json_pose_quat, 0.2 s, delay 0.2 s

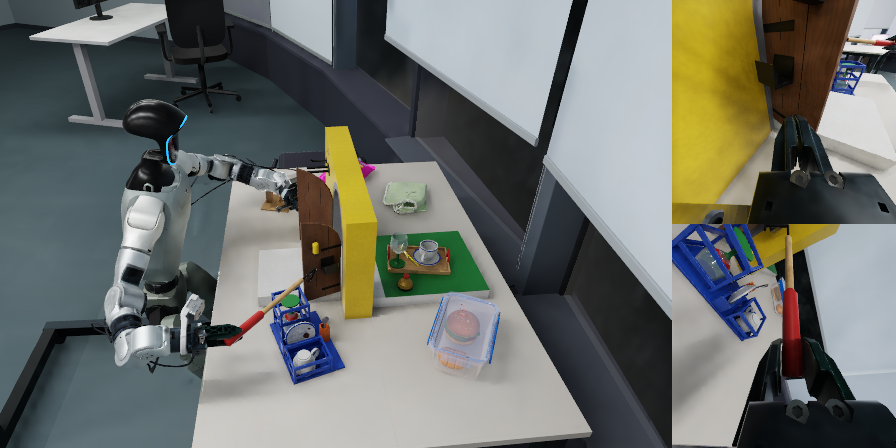R 217 -398 155, 97 20 -16, 22 -32 92, 18. L 373 108 110, 47 -87 -14, -88 -48 -1, 0. Camera 367 -1108 909, 6 82 -57, 100 -8 0
{"right": {"position": [0.217, -0.398, 0.155], "rotation": [0.308, 0.581, 0.493, 0.570], "gripper": 0.018}, "left": {"position": [0.373, 0.108, 0.110], "rotation": [0.331, 0.647, -0.390, 0.566], "gripper": 0.000}}

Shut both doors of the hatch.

{"right": {"position": [0.217, -0.398, 0.164], "rotation": [0.319, 0.573, 0.500, 0.566], "gripper": 0.000}}
